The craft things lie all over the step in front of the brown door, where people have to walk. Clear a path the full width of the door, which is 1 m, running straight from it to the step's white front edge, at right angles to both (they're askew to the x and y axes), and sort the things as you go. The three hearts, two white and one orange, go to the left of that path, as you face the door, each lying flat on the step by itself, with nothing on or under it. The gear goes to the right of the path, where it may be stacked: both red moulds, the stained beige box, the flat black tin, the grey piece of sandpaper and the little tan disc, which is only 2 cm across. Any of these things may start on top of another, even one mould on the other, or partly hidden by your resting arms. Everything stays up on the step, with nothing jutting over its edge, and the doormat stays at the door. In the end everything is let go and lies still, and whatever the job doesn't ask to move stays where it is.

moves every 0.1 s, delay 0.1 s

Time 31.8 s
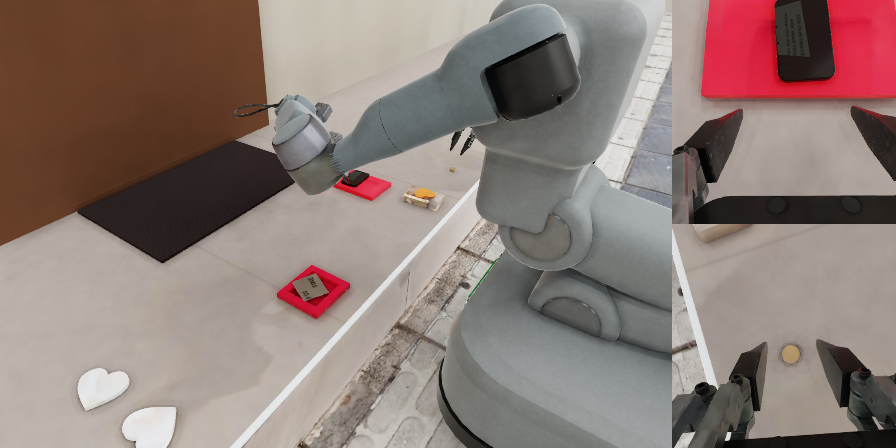C535 R595657577456584467442501581041e672536548 L502658542533582546581499442084e489585419

L499489501
hold
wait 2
L509500496500500500495
L519499494500501499495
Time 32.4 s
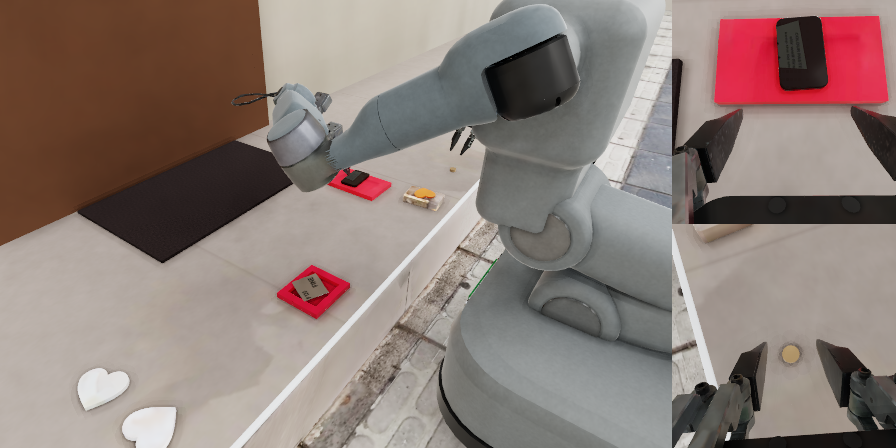C535 R595657577456584467442501581041e672536548 L502656542533582546581500442083e488585417

L539497491502504498500
L552496487504506498500
L563496484504508497500
L566495484504509496500
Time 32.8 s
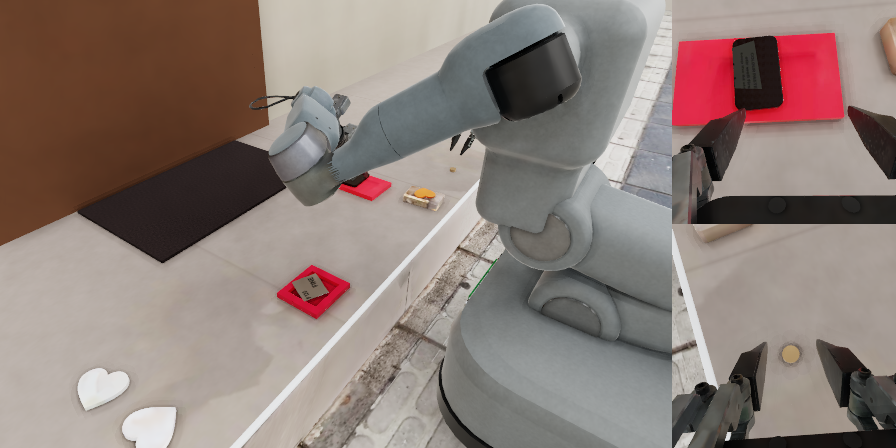C535 R595657577456584467442501581041e672536548 L521655537539580547577500436080e489589412

L566495483504509496500e503509489
L565497482504509496500e503508490
L560498482503508497500
L557498484503507497500
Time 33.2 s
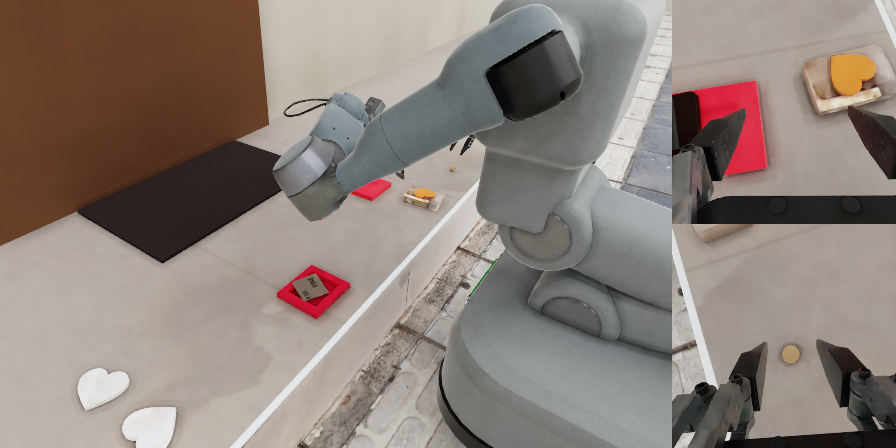C535 R595657577456584467442501581041e672536548 L547653531548575546569500427080e491593408

L543498488502505498500
L532498491501503499500
L515498497
L507500499e497496502
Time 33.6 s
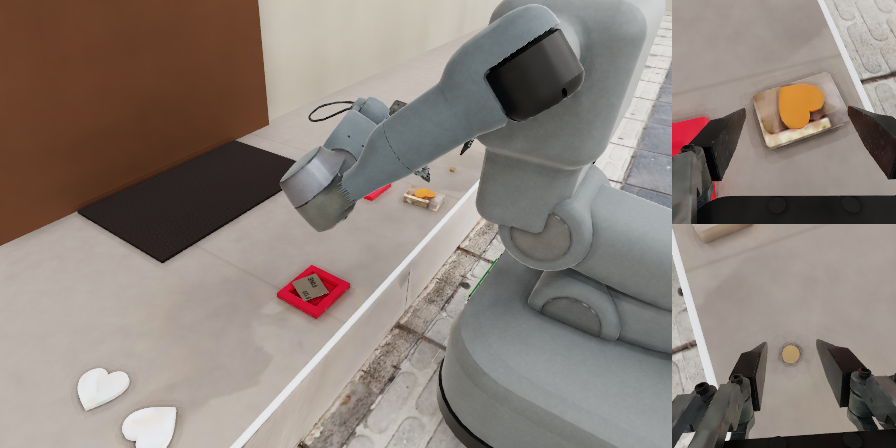C535 R595657577456584467442501581041e672536548 L560652528552573545565500424080e493596407

Le496495501
hold
hold
hold
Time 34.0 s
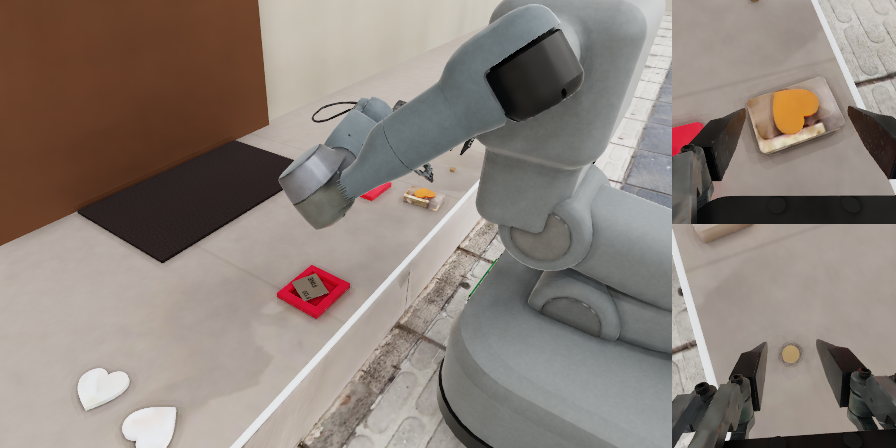C535 R595657577456584467442501581041e672536548 L560652528552573545565500424080e494596408

L504511503
L509522506500502500500
L516532507
L515537508
L511529505e507504511
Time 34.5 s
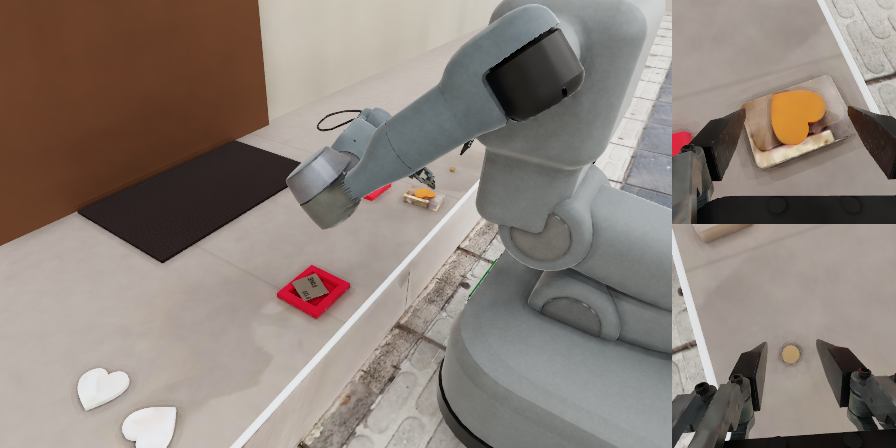C535 R595657577456584467442501581041e672536548 L565663531553573544564501423080e496598411

L506519503e502499508
L500508502
L501502501
hold
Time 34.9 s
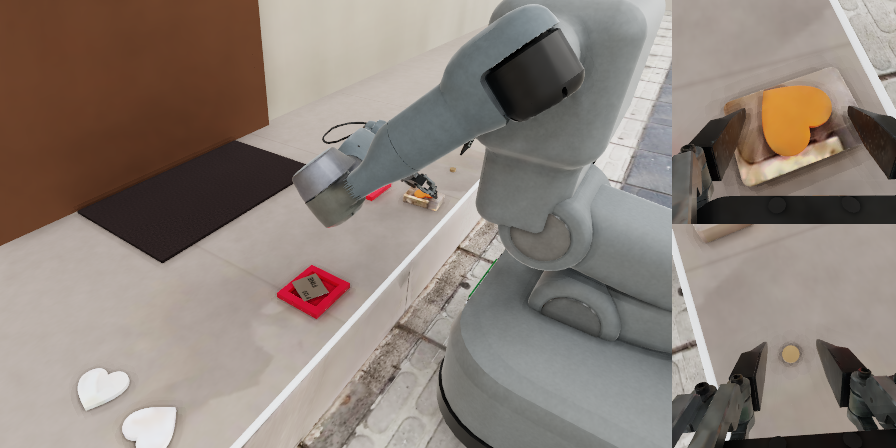C535 R595657577456584467442501581041e671536548 L566667532553573544564500423080e498598413

hold
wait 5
R492493498501500499540 L500500500500501500460
R485486496502499498540 L500500500500501500460
R473488490502497497533 L497490497500500500469
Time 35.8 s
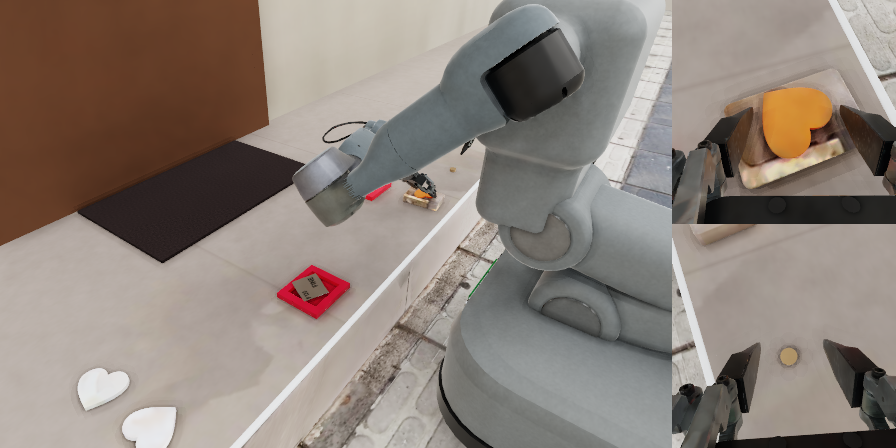C535 R593655577458585469441501581071e672539547 L566667532553573544563500423054e497598413

R464494486503497496514 L494479495500500500484
R456494485503497499505e515574484 L473476482500496500484e480486473
R453491489503497500500e499563491 L455479470501491500484e475485453
R448491489505496498500 L443490461500489501490
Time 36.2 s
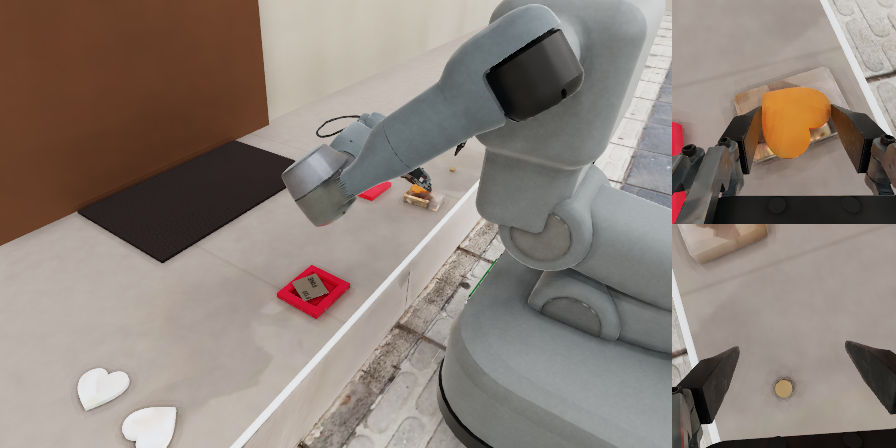C535 R580654571466589471438502579084e672556545 L555660525550573547568500427054e492594403

R446494485506494495500 L446493460500489500490
R438495479507493494500 L446496459501487499490
R432495478508492493500 L445498459501487500490
R427494475509491493500e430527521 L446498459500486500490
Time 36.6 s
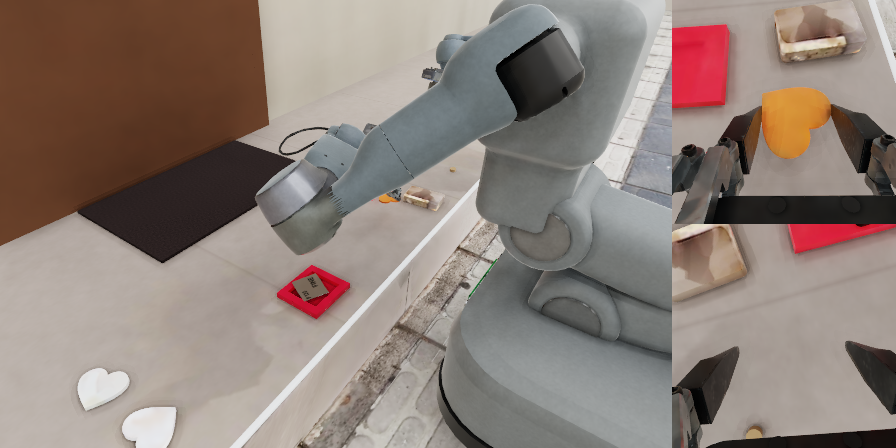C535 R559654565480596479432502573085e656574547 L532659507541573555580500440054e488588378

R425494476509491492500e421514522 L445497460500485500490
R431496478509491491500 L444498458500484500490
R436497480509492493500 L444499459500484500490
R439498481509494493500 L444499459500484500490
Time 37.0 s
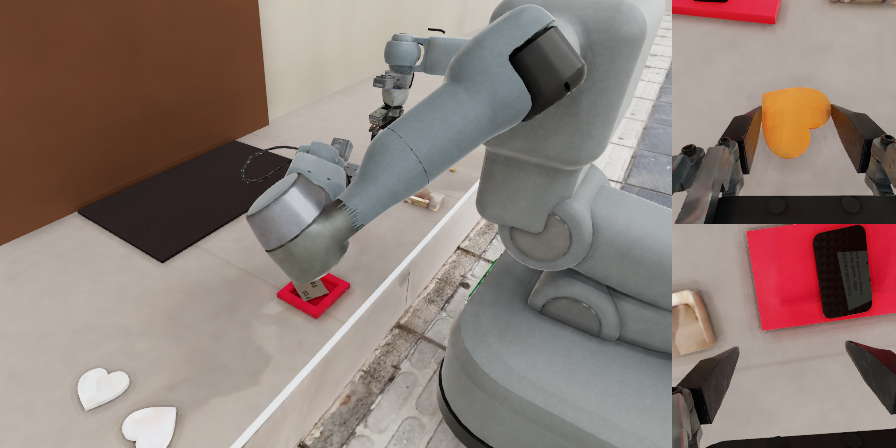C535 R530653555492599490424500565085e626579553 L509659491527573563592500460054e490580356

R439499482509494493500e421474508 L443499459500483500490
R451499487506495495500 L443500458500483501490
R466499494504497497500 L444500458500483501490
R485501500503500498500 L443500457500482500490
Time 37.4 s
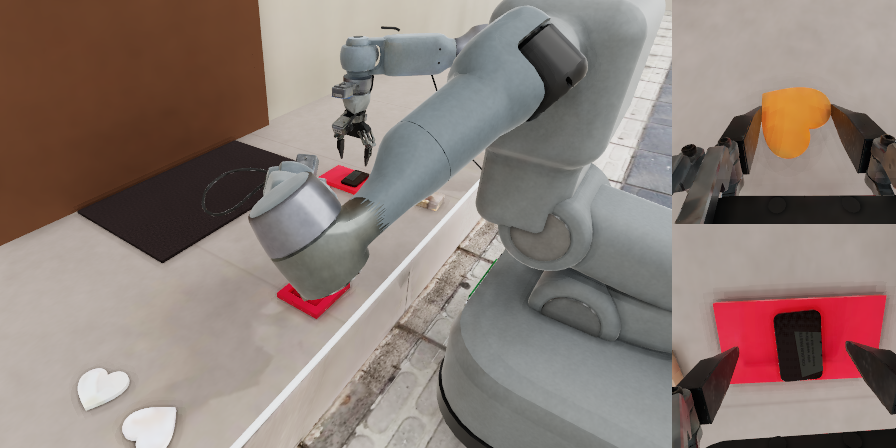C535 R510653548499600499420500560085e603573555 L485658474511572568599500484054e495570340

R495500499e491483504 L441501457499482500490
Re497480507 L441502456499482501490e513483478
R501499505 L441500457500482501490e513485481
R501500503 L441501456499481500490
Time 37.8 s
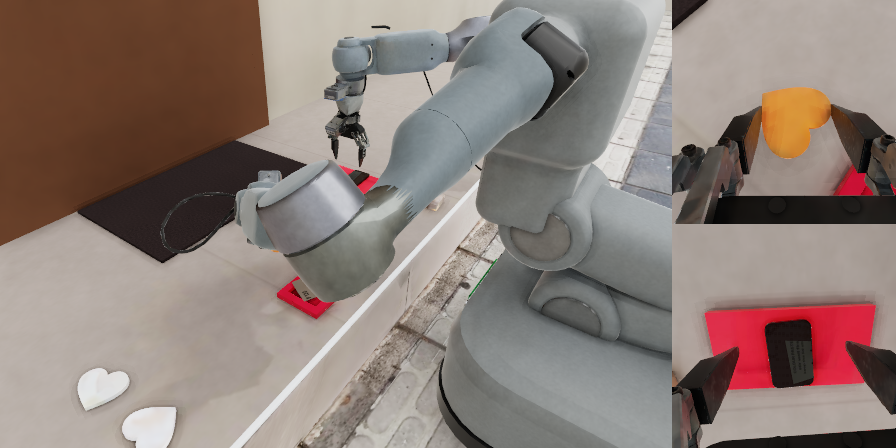C535 R509652548500600500420500560085e598569556 L462658456493572569599500511054e500562331

L439501456499481500490
Re498485505 L441500457499483501490
Re498481506 L440501455499483501490
R502500505 L440500456500483501490
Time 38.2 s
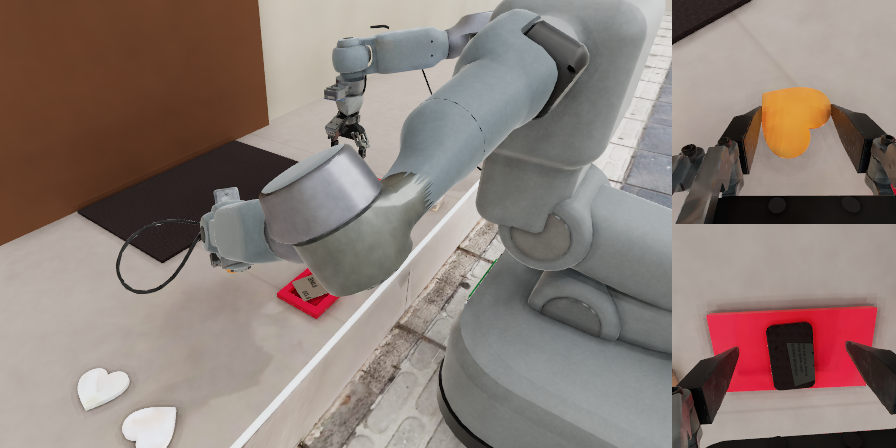C535 R509652548500600500420500560085e598566557 L438659439476572564593499536054e502557327

R502501503 L440500455499483501490
R501501501 L440499455499483501490
Re497486503 L439499455499484501490
Re496483504 L438499455499484500490e501513502
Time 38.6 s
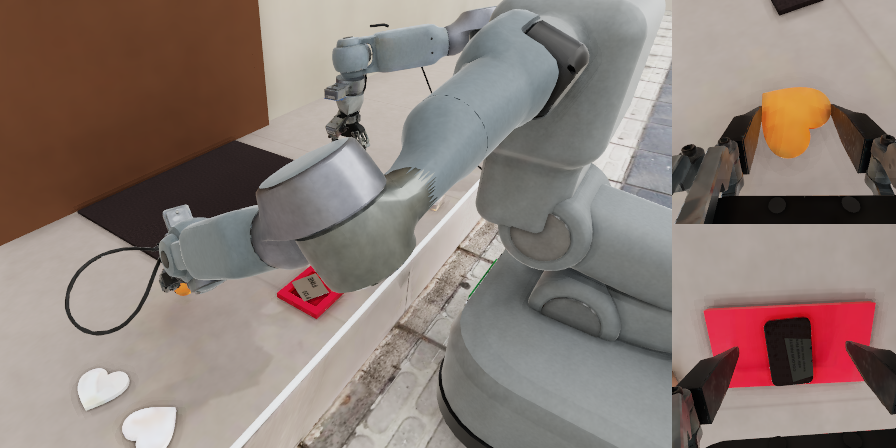C535 R509653548500600500420500560085e598564557 L414659420461573556582500557054e502557327

Re496480504 L439498457500485500490e501519505
Re495478505 L440499456500486501490
Re495475505 L440501454500486501490
Re494472505 L443509458500487500490
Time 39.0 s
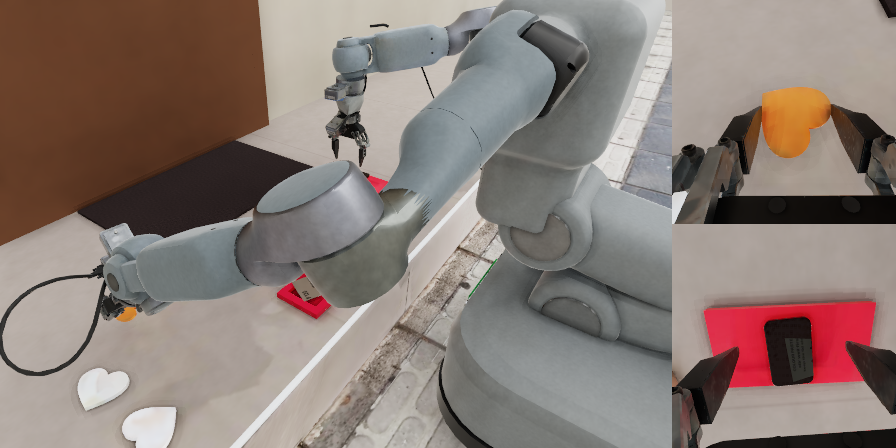C535 R509653548500600500420500560085e598564557 L391660403450573547569500572054e501564331

Re493470506 L445517459500488500490
Re493467506 L462524471500491500490
Re492465506 L478529479500493500490
Re492462507 L492524491500497500490
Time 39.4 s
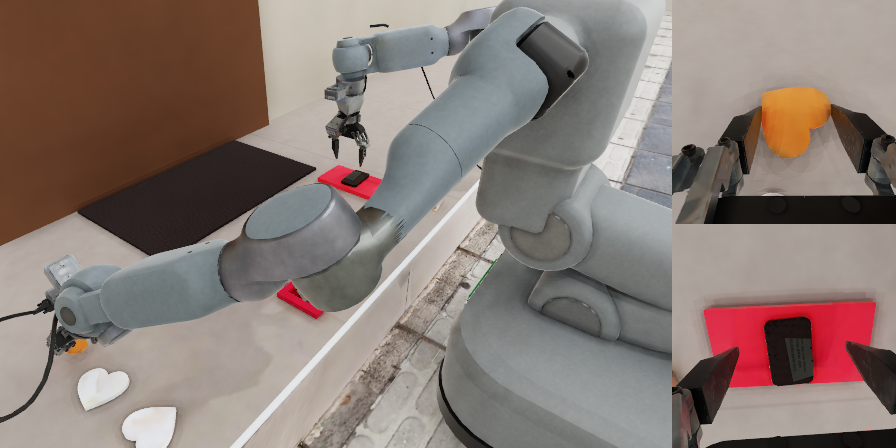C535 R509653548500600500420500560085e598564557 L375669392445572541559500581054e497573339

Re491460507 L498516495
Re491460507 L498505498
Re491460507
Re491460507
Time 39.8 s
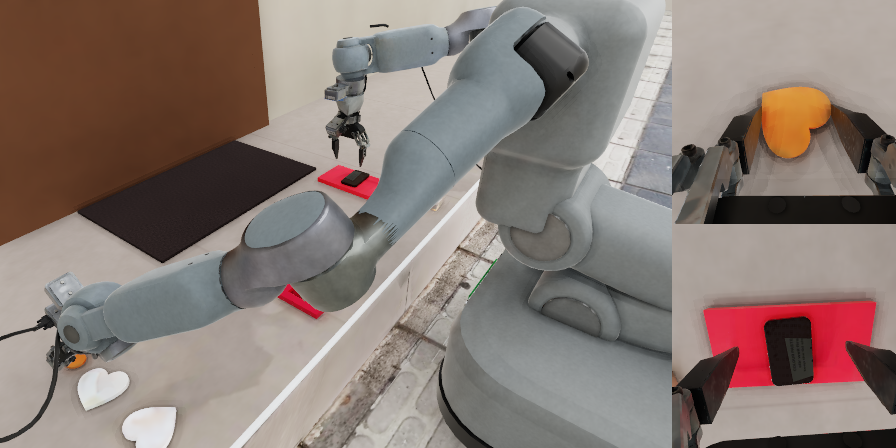C535 R509653548500600500420500560085e598565557 L375673391444573540558500581054e496577342

Re491460507
Re491460507
R495511494 L500500500500500500518
R490522489 L500500500500500500518
R486537480e482525485 L501489500500500500514
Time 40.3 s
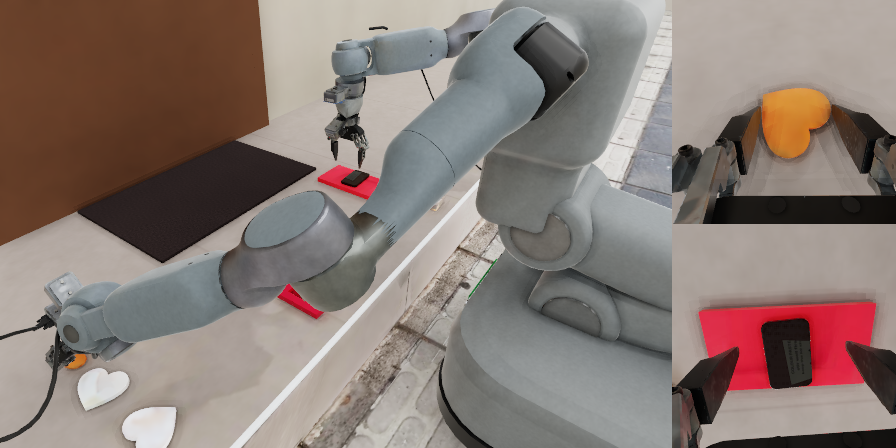C535 R507657547500600501420500560085e596568555 L375673391444573540559500581067e497575341

R484546478e479528481 L502477500500501500505
R493541487 L516460503500510501500
R501530498 L530451507501518501500
R509515512501500498500 L549463512501524501500
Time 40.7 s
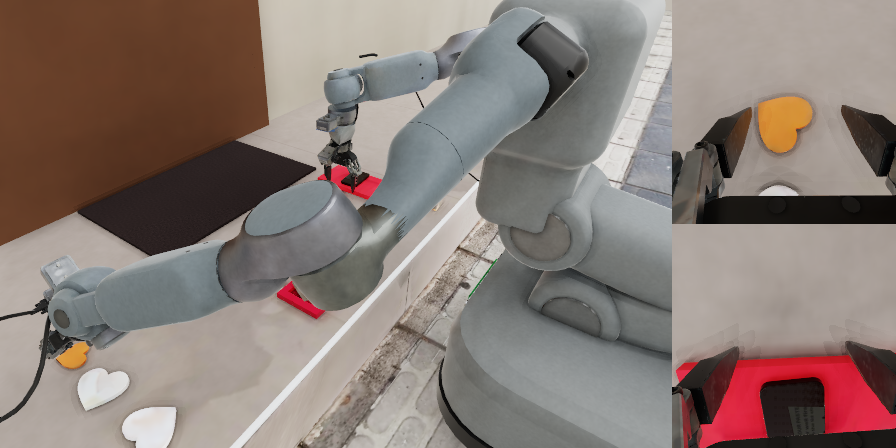C535 R504673542500600501420500560085e592576551 L381658392450572548569500573071e499567334

R513504517502499498500 L563479516501528501500
R520499528503498497500 L573496517500531500500
R526499537505497496500 L572500514501532500500
R529500543506497496500e515483513 L572502514501534500500
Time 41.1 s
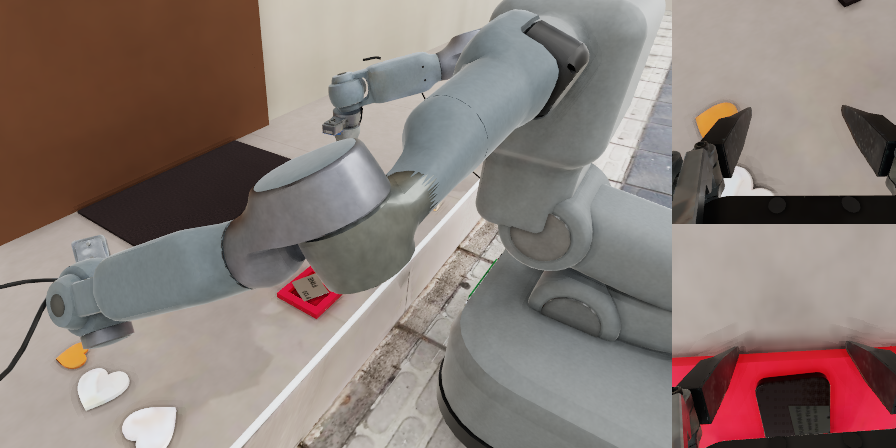C535 R511674552504600505418500558085e595575552 L408652400474569567594500535071e503555326

R532500545505497496500e517482513 L570502512501534500500
R532498547505498497500 L568499513502533499500
R531499548506499497500 L567499512502533499500
R531500547505499496500 L567498515502531500500e502509500
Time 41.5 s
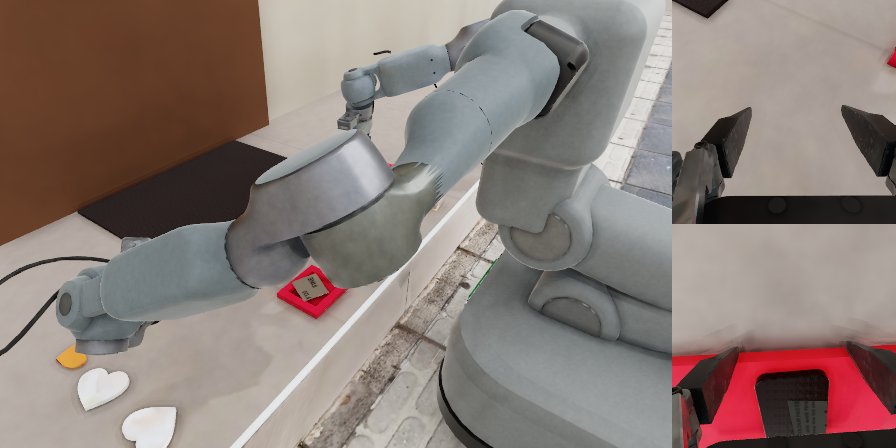C535 R524674570508599513416500555085e602569556 L438652405511568572599500485071e503554325

R529499545505499497500 L568498517502530500500e503508500
R530498548505500497500 L564496517503526499500
R530499547504499497500 L559496516502522499500
R529499548504500498500 L547498511501516499500
